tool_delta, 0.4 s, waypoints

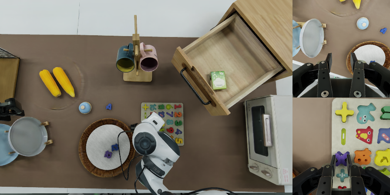R -8 837 -18, -1 99 15, 100 1 2, 25. L -423 507 18, -1 99 -10, 94 4 34, 40. Camera 859, 0 99 15, 100 0 0

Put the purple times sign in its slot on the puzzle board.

R502503499498503500475 L500500500500500500501
